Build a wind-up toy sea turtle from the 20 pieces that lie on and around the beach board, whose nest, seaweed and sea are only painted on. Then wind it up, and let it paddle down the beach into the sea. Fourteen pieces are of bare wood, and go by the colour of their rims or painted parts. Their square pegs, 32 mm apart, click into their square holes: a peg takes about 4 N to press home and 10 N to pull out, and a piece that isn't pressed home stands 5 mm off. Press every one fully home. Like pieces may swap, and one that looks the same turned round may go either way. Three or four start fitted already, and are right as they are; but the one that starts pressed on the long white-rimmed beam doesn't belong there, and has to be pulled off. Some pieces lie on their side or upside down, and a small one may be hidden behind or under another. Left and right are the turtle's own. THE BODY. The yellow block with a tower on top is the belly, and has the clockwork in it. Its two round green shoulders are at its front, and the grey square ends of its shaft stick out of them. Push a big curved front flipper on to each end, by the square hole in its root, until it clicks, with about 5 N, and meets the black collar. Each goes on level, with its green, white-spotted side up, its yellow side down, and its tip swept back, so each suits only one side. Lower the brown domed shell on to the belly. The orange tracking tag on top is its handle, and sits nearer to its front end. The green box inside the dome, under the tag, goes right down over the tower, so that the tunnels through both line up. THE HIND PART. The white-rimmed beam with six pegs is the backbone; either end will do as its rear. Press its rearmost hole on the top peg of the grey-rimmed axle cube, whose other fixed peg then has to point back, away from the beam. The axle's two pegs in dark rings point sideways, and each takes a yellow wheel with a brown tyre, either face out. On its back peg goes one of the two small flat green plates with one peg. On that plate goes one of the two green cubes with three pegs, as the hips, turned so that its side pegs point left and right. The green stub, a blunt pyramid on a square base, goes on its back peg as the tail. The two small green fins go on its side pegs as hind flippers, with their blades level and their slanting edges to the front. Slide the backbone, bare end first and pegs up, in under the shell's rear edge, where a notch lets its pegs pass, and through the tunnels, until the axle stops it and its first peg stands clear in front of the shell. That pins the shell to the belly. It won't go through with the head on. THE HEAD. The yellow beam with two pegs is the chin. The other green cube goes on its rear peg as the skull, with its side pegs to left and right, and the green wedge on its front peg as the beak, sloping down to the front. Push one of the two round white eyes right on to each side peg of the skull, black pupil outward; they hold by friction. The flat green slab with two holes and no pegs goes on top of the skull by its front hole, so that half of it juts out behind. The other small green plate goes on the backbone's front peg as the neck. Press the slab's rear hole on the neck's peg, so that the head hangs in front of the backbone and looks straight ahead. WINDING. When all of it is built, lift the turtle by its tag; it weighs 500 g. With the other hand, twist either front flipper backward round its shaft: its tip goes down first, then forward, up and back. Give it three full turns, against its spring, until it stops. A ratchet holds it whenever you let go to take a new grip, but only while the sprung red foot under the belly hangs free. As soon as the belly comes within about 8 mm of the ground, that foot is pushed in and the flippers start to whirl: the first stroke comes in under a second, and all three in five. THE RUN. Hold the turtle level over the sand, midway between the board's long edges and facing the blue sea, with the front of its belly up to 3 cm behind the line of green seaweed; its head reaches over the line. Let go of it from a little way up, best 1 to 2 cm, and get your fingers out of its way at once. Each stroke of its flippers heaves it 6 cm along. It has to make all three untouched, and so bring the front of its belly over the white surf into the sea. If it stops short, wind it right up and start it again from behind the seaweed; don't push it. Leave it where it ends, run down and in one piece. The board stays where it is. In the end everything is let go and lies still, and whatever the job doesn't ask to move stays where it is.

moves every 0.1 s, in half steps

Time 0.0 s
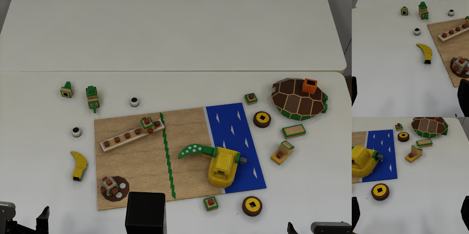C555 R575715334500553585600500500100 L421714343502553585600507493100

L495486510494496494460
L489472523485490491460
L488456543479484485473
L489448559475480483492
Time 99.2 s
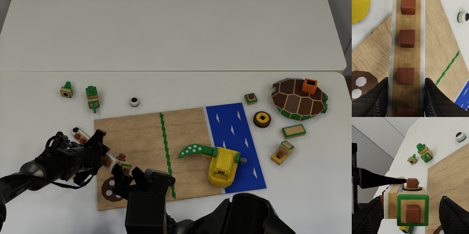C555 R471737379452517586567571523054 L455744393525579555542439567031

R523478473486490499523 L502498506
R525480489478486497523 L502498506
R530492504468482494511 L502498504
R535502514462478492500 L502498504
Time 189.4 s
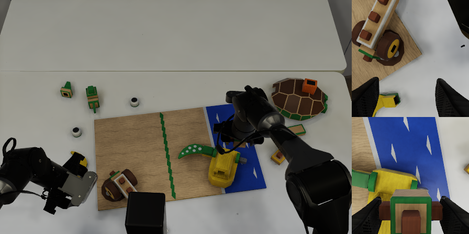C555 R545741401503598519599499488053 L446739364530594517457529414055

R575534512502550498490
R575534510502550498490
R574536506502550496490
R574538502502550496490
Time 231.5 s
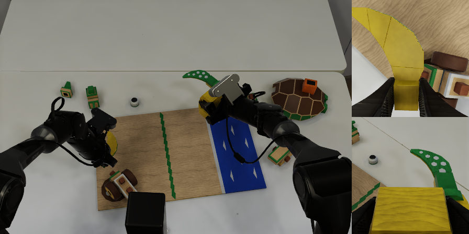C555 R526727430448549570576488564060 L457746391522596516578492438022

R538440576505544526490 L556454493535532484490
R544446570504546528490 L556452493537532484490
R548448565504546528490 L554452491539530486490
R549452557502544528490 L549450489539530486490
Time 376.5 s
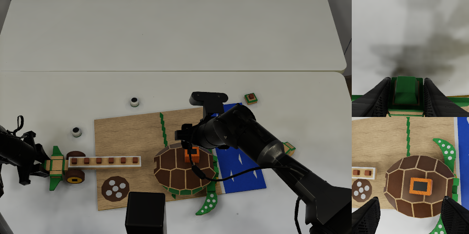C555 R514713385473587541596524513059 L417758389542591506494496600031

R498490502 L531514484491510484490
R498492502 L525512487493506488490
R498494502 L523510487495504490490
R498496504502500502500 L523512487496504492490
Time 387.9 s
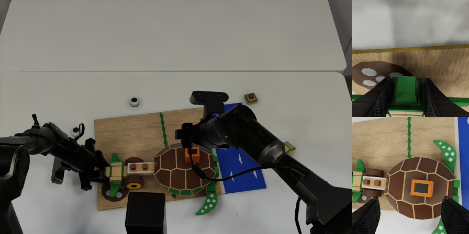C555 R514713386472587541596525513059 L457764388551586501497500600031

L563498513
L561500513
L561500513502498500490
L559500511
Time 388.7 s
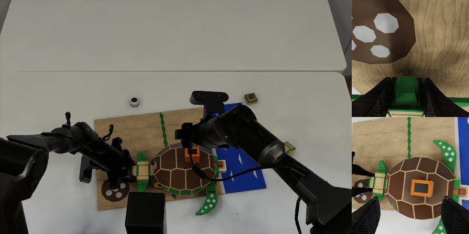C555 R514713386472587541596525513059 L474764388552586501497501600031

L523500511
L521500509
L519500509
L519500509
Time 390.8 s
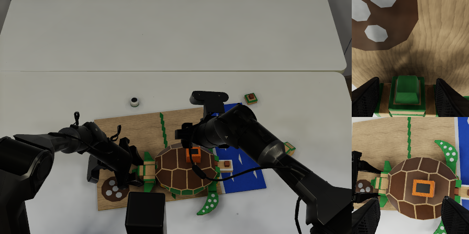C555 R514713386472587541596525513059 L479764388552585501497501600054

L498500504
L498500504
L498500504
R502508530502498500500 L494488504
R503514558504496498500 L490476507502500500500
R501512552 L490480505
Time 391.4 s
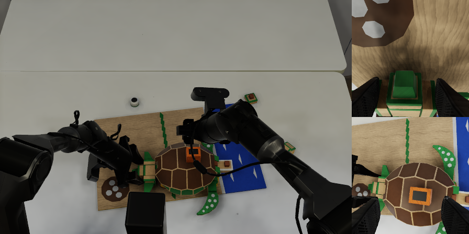C555 R515714390472586542596524514059 L479762389552585502497499600054

R507518560504496498500 L488474501
R514520567504494496500 L482468499
R519524581506494494500 L480460499500500500500
R511518557504494496500 L484470499
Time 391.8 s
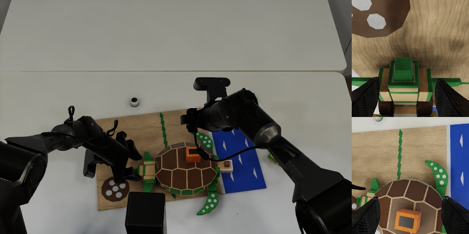C555 R518717401474586543596521517059 L477757390552585502497499600054

R515520555504496496500 L474468497502496500500
R522524563504496496500 L462462498504490500500
R528528577506494496500 L452454497506488498500
R521522557504496496500 L462472492502492500500
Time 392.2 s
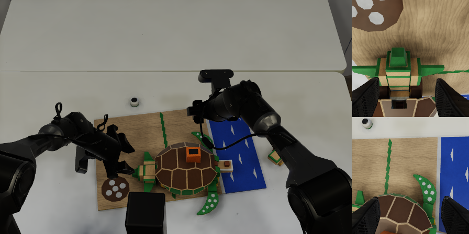C555 R522721410475586544596518520059 L472750391553584509492494600054

R523522555504496496500 L458472496506488500500
R527524559506496496500 L450466501512484497500
R538530570506494496500 L442456507518478497500
R527524553504496498500 L456468508514482497500
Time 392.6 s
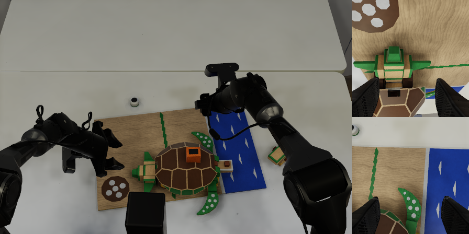C555 R527726419476586545596515522059 L465743392553582519484488598054

R529524550504496496500 L456468506516482497500
R533528554506496496500 L446464503516480497500
R544532564506496494500 L438456499520478497500
R533524548504498496500 L454470501514484499500
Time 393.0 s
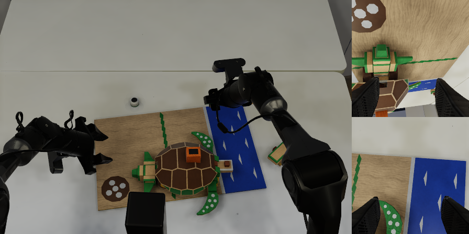C555 R534731428478586546596512525059 L457736393552579533474478594054

R537526546504498496500 L456472496514484499500
R541528550506496496500 L452472493514480501500
R551534557506496496500 L441466489518478501500
R537526544 L456476492514482499500
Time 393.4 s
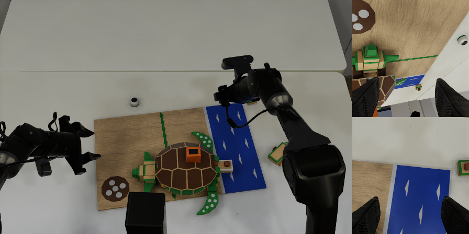C555 R541736435479586547596509526059 L450731392548575545465470589054

R538528540504498496500 L460480492512484501500
R545530544506498496500 L457480488514482501500
R555536551506498494500 L451476487516480501500
R542526538504498496500 L461484490512484501500
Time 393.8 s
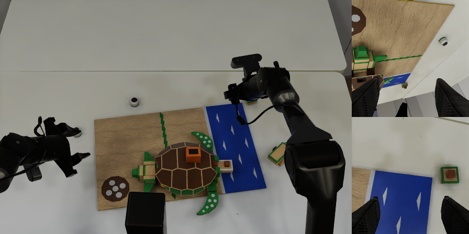C555 R549741441481585548596505528059 L444726390544571555457463582054

R544528536504498496500 L474490493508488502500
R546530537506498496500 L478494493506490502500
R552534541506498496500 L480496493506492500500
R542528532 L482500495504492500500
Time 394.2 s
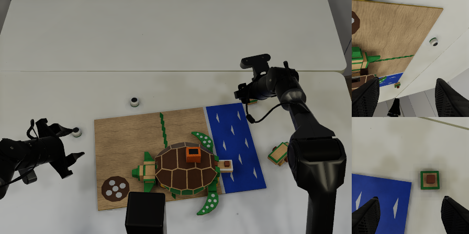C555 R557746446483585550596502529059 L441724389541569559454460579054

R532526528504498498500 L488502497
R521524525 L494504496
R517524525 L494504496
R515522521502500498500 L494504498
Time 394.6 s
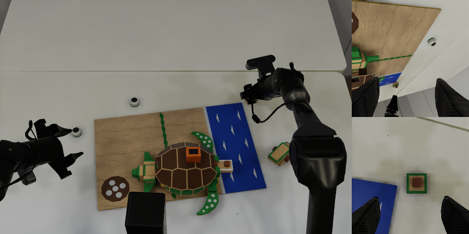C555 R561751450483585550595501530059 L441724389541569560453459578054

R513518519 L494506498
R507510516 L494506498
R503510514 L494506498
R501512514 L494506498
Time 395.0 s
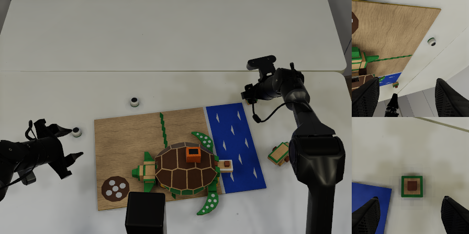C555 R562753451484585550596501529059 L441724389541569560453459578054

R499514512 L494506498
R501510510 L498504498498500500500
R500504508
R500500508
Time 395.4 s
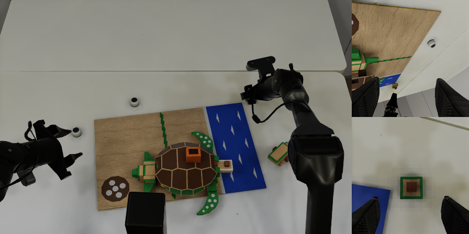C555 R562754452484585550596501529059 L440725389540569560452459578054

R500500506
R500502502
R500502498
hold
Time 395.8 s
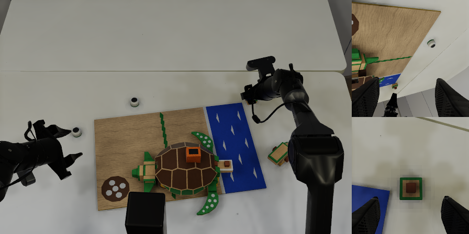C555 R562755452484585550596501529059 L440725389540569560452459578054

hold
R500496502
R500494502
R500494502
R500496502
R500496502
R500496502
R500496502
R500496502
R500496502
R500496502
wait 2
R495518516
R492534529
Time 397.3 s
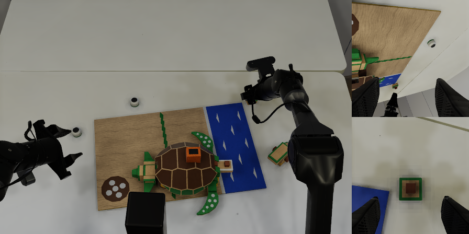C555 R562755453484584551596500529059 L440724389540569560453459578054

R490546533502500498500
R491542521
R493538516
R489532515
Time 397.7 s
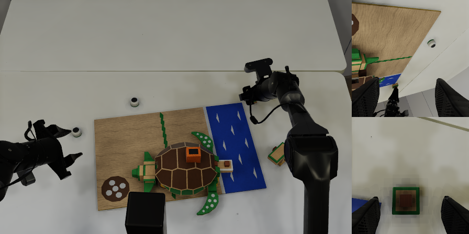C555 R562761457485584552596499529059 L440724389540569560453459578054

R489532515
R489530513498500500500
R490524509
R490522505496500500500
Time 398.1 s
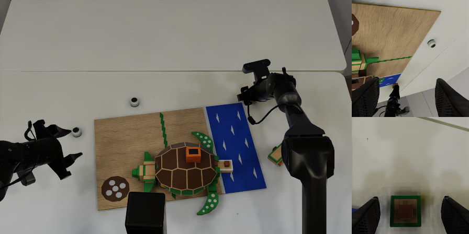C555 R561764459485584552596499529059 L440724389540569560453459578054

R490524503
R490528501494498500500
R492524496492498500500
R492520494494498498500
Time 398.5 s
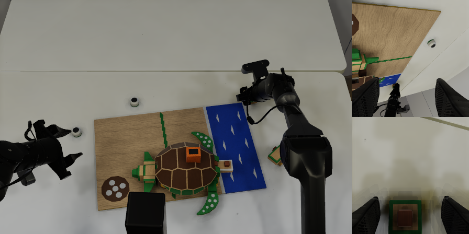C555 R561766460485584552596500529059 L440724389540569560453459578054

R494512494
R494506496498500500500
R494506496498500502460
R494508496498500502460
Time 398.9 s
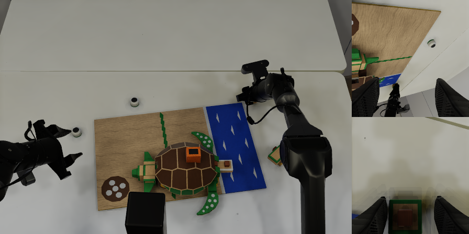C555 R561766460485584551596499530037 L440724389540569560453459578054

R494506496498500500460
R492506496498500500470
R492508496498500500470
R494506496498500502470
R494506496
R494506496
R492506496
R492508496
R494508496
R494506496
R494506496
R494506496
R496506496
R496506496
R496506496
R496506496
R496506496
R496506496
R496506496
R496492496
R498478498
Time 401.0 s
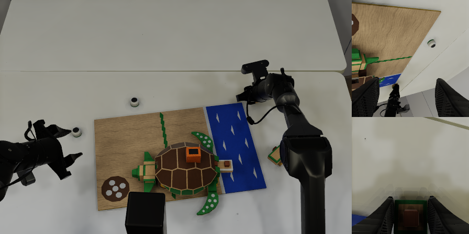C555 R561766460485584551596500529030 L440724389540569560453459578054

R496460494498498498490
R496444492
R485444477496486496490
R476452461494476494490
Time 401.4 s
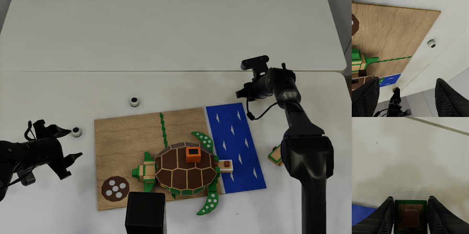C555 R559759458483585549595500532030 L440724389540569560453459578054

R467466442490464493490
R462478430488456493490
R462480422488452493490
R461480420490452493490
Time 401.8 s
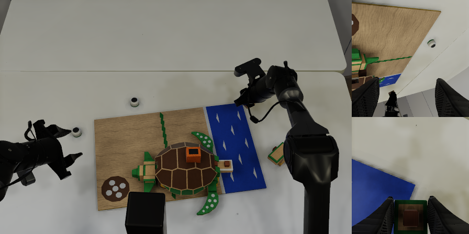C555 R554755447476589540585499553030 L440724389540569560453459578054

R461478418492452494490
R461476418494450496490
R461476416494450498490
R463476414494450500490
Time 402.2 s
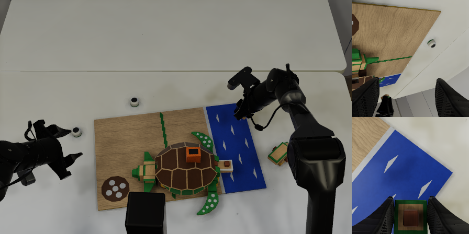C555 R548751433468590529568500574030 L440724389540569560453459578054

R475484439496466500490
R475484439496466502490
R472482431496462502490
R477486441498468502490
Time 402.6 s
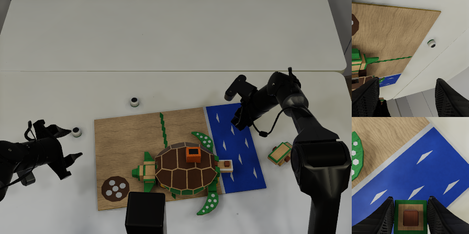C555 R545748424463590522552501585030 L440724389540569560453459578054

R474484435498466504490
R472482427498462504490
R477484441498468504490
R474482435498466506490
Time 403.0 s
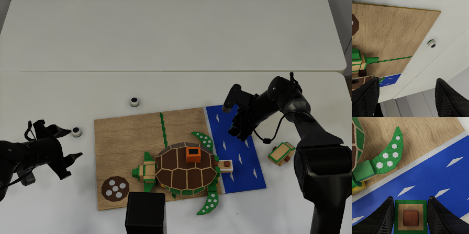C555 R541746414458589515537502593030 L440724389540569560453459578054

R474482425498464508490
R478484435498468506490
R476482433500466508490
R476482425500464508490
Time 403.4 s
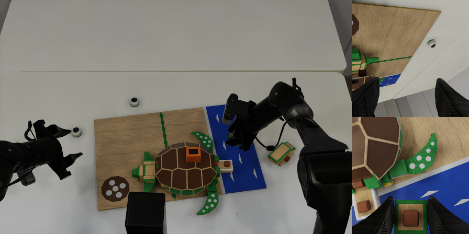C555 R538743404452588509520502598030 L440724389540569560453459578054

R478484435500468508490
R478488437500470508490
R481492443501472510490
R483496445500474508490
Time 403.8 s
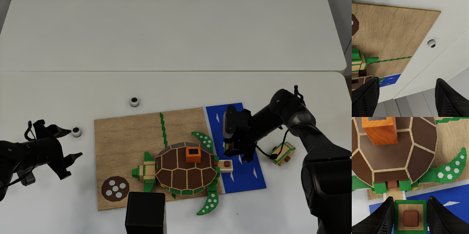C555 R535741395448585503505500600030 L440724389540569560453459578054

R486508461498480506490
R491516474498488504490
R493520484498492504490
R495522490498494502490
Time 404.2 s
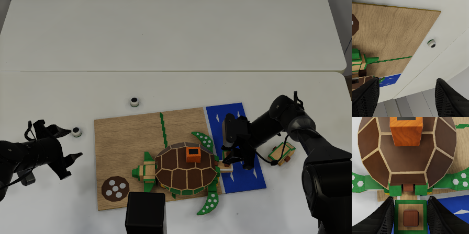C555 R534743391446584499499500600030 L440724389540569560453459578054

R496520494
R498522496
R498522496
R498518496
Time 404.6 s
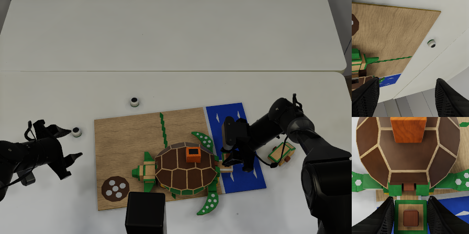C555 R534745391446584499498499600030 L440724389540569560453459578054

R498512496
R498508496
R498508496
R498504496
R500498498500498500490
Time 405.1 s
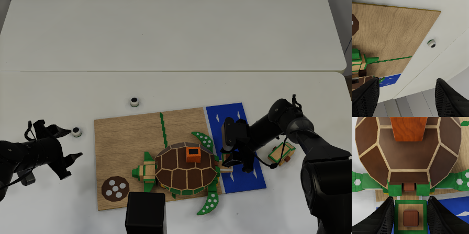C555 R534746391446584499498499600030 L440724389540569560453459578054

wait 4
R498502498490498493490
R496504498481498485490
R494506498477498479490
R496510498477500477490
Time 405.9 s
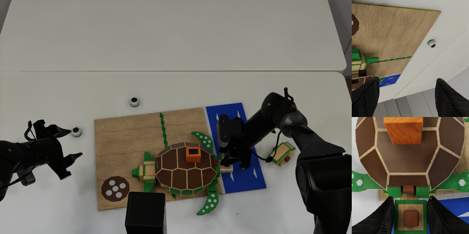C555 R533746391452588492496507600030 L440724389540569560453459578054

R500516498483500485490
R502518498491500490490
R502516496
R502512498
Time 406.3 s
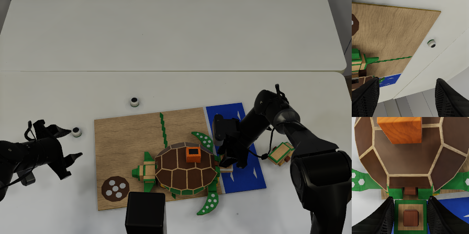C555 R532748391456589488496511599030 L440724389540569560453459578054

R502512500498502500490
R502512500
R504510500
R504506500500502500490
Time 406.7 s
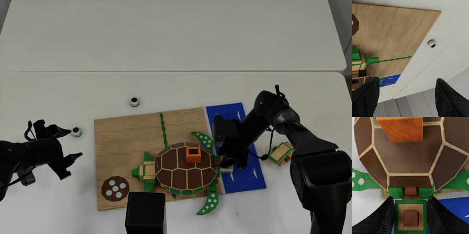C555 R532748391457589488497511599030 L440724389540569560453459578054

R508504498
R510502495
R512502493
R514504491
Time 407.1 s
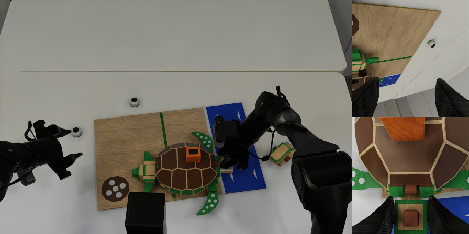C555 R533748390456589489497511599030 L440724389540569560453459578054

R514506493506502508490
R512508493513502515490
R506506498517500519490
R504504500519500521490
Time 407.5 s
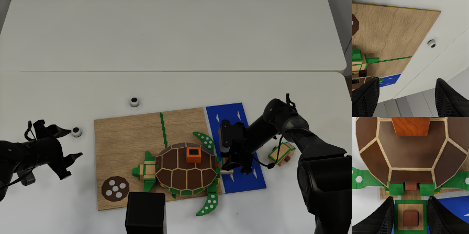C555 R534749389449586496497503600030 L440724389540569560453459578054

R498504502511498513490
R492504504502498506490
R494502504
R496504502
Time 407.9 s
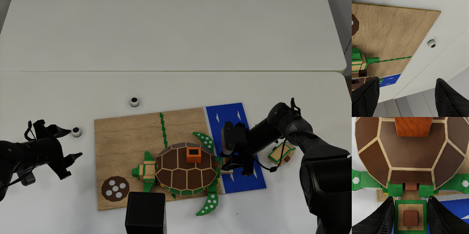C555 R534749390446584498496500600030 L440724389540569560453459578054

R498502502
hold
R498500504
R498500504500502500490
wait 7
R502514500
R506528496498502498490
